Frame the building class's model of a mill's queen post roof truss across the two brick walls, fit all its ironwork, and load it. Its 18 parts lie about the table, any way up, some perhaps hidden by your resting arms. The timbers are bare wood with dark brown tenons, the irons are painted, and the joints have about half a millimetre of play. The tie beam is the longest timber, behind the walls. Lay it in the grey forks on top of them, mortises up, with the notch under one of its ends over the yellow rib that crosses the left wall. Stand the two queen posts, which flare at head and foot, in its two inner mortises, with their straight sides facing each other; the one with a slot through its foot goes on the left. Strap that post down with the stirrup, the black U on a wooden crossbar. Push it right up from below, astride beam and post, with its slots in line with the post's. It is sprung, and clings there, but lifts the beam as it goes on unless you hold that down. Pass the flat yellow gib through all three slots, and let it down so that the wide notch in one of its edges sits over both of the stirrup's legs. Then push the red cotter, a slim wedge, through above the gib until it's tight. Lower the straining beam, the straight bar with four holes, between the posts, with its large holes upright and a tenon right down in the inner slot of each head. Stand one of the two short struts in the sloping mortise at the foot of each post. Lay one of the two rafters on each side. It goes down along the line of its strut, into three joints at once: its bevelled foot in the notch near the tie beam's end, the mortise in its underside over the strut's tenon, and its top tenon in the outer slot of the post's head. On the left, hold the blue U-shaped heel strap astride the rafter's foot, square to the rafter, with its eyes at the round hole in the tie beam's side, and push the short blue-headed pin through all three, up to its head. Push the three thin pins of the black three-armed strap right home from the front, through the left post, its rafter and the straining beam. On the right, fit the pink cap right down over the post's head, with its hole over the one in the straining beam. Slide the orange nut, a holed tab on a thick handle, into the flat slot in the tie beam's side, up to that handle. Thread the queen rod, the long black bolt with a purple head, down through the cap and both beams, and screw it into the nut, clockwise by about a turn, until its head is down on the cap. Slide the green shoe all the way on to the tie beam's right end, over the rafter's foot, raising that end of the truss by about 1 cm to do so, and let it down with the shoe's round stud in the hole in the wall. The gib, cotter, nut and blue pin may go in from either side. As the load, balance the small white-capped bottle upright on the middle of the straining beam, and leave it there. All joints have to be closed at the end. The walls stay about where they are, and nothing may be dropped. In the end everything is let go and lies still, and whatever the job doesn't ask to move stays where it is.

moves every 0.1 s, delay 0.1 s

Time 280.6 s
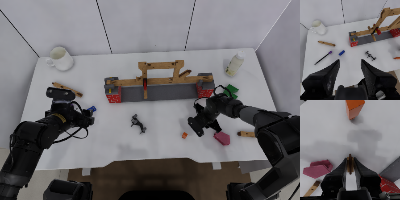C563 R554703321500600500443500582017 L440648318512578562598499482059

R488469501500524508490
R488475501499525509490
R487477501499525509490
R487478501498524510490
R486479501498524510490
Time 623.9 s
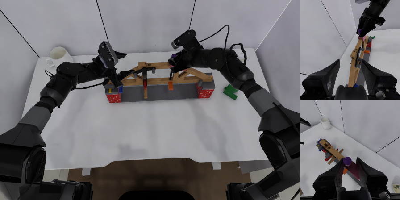C563 R517645366446566551570502572034 L481639358572543553544531416059

R494483493503473502500
R494483493503473503500
R494482492503473503500
R494482492503473503500
R495482492503481503500
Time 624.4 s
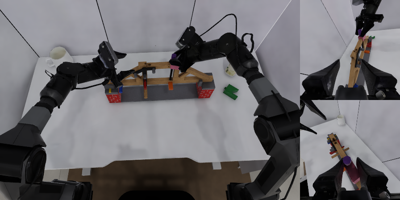C563 R517645366432566530542503590034 L481639358572543553544531416059

R495483492503489503500
R495483493503494503500
R495482494503496503500
R495482494503496503500
R495482494503496503500
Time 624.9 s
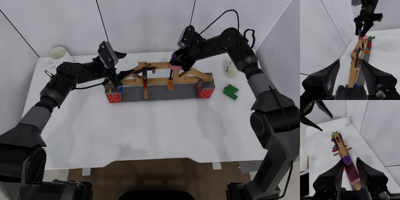C563 R517645365429566523533503594034 L481639358572543553544531416059

R496485495503497503500
R498489497502498502500
R499492498
R500495499
R500497499
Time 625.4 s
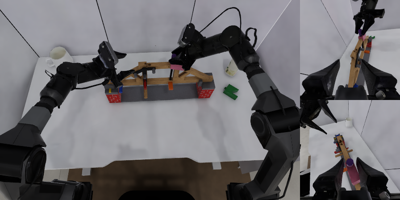C563 R515641364426564522530502595034 L481639358572543553544531416059

hold
hold
hold
R500501501500500500467
R500501501500500500467
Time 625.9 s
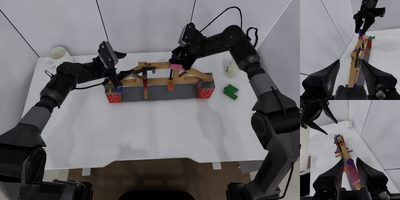C563 R515640364426564522530502595026 L481639358572544553544531416059

R500501500500500500482
R500501500500500500484
R500501501500500500484
R500501501500500500484
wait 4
R500501501500508500490
R500502501500516500490
R501502502499522500490
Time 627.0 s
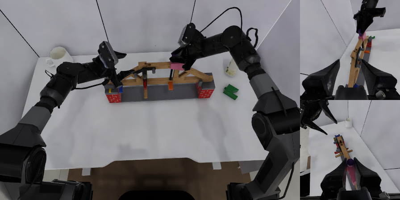C563 R516640364426564523531502595017 L481639358572543553544531416059

R501503503499525500490
R501503503499525500490
R501503503499525500490
R501503503499525500490
R501503502500525500490
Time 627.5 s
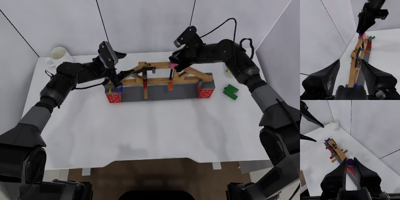C563 R516641365439564546562502579017 L481639358572544553544531416059

R502503502500523500490
R502503502500522500490
R502503502500520500490
R501503501500519501490
R502503501500518500490
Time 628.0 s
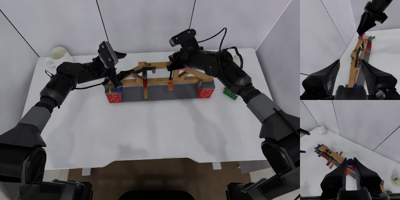C563 R516641366456564562583502556017 L481639358572544553544531416059

R502504501500518500490
R502504501500519500490
R502503501500520500490
R502504501499522500490
R502503502499524500490
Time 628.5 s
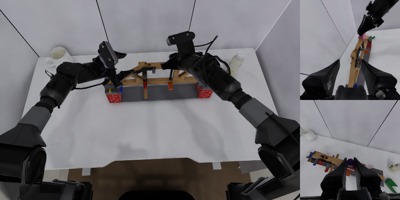C563 R517641366473564572594502533017 L481639358572544553544531416059

R503503501499525500490
R503503501500525500490
R503503501500525500490
R503503500500525500490
R503503500500525500490
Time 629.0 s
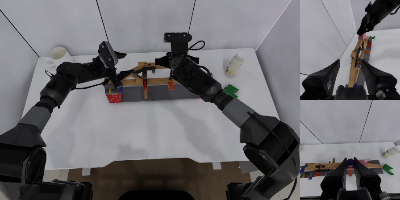C563 R517641367498565576600502501018 L481639358572544553544531416059

R503503500500525500490
R502503500501517500490
R502502499501510500490
R501502500501504500490
R500502500
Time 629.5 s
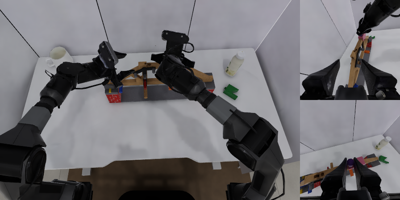C563 R518641367515565574598502478018 L481639358572544553544531416059

R500502500
R500502500
R500502500
R500502501
R500502501
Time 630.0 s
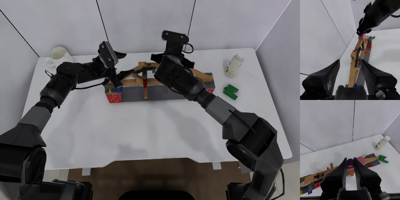C563 R518641367516565574597503477018 L481639358572544553544531416059

R500502501
R500502501
R500502501
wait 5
R500501500500500500518
R501501500500500501518
R501500500500500501513
R501495500
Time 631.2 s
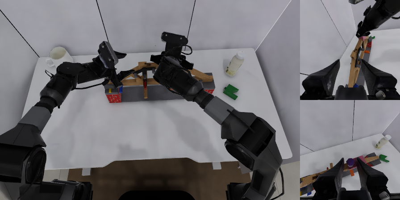C563 R518643367517565574597503476033 L481639358572544553544531416059

R501492500501492500500
R500491500502484499500
R500490500502478499500
R500487499502475500500
R500487498502475500500
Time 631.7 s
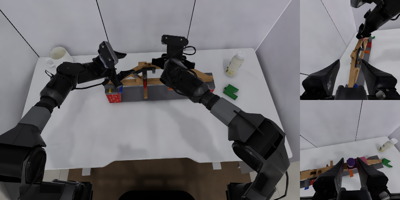C563 R517645367505565576600502491034 L481639358572544553544531416059

R499486498502475500500
R498486498502475500500
R498486498503475500500
R498486498503476500500
R498485497503477501500
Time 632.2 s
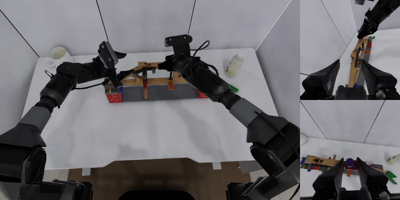C563 R517645367481566573597502524034 L481639358572544553544531416059

R498485497503479501500
R498485497504480501500
R498485497504481501500
R498485497504481501500
R497485497503480501500
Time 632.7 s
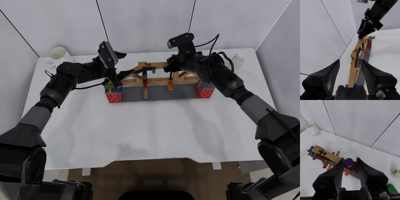C563 R517645367463566565588502548034 L481639358572544553544531416059

R497485496503479501500
R497485496503477501500
R497486496503476501500
R496486496504475501500
R496486496504474501500
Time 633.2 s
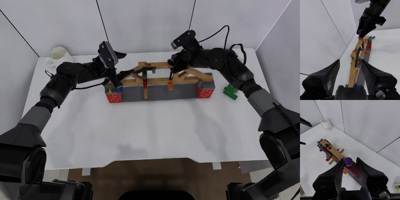C563 R516645366445566551570503572034 L481639358572544553544531416059

R496485495504473501500
R496485495503473502500
R496485494503473502500
R496485493503474502500
R497486493503481502500
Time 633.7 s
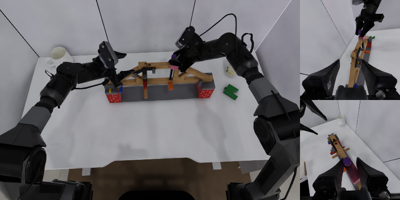C563 R516644366431566530542504591034 L481639358572544553544531416059

R497486494503489502500
R497485495504494502500
R497484496504496503500
R497484496504496503500
R497484496504497503500
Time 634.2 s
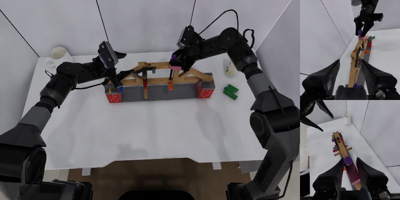C563 R516645365428566522533504594034 L481639358572544553544531416059

R498487497503498502500
R500490498502499501500
R500492498
R500495499
R500498500
